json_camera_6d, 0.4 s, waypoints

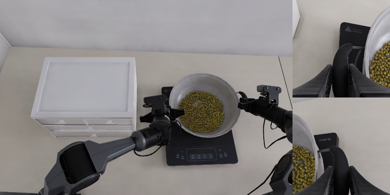R 392 13 887, -28 -29 91, 95 6 32, 20. L 64 44 881, 9 -28 96, 97 -18 -15, 21. Camera 935, 0 -44 -90
{"right": {"position": [0.392, 0.013, 0.887], "rotation": [0.151, -0.954, -0.260, 0.947, 0.063, 0.315], "gripper": 0.020}, "left": {"position": [0.064, 0.044, 0.881], "rotation": [-0.213, -0.943, -0.255, 0.973, -0.180, -0.147], "gripper": 0.021}}

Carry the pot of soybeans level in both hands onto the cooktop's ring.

{"right": {"position": [0.387, 0.020, 0.901], "rotation": [0.169, -0.954, -0.249, 0.939, 0.079, 0.336], "gripper": 0.000}, "left": {"position": [0.054, 0.045, 0.893], "rotation": [-0.202, -0.936, -0.289, 0.978, -0.177, -0.113], "gripper": 0.000}}
